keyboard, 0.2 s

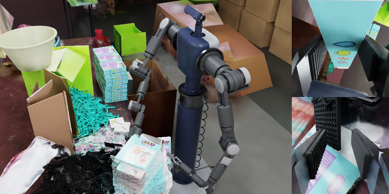R -114 1291 1240, -28 47 -84, -70 50 51, 32. L 157 1430 1395, -66 -8 75, -24 -92 -31, 35. Camera 1329, 0 56 83, 100 0 0

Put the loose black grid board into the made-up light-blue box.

R> f1 s1 z2 L> x3
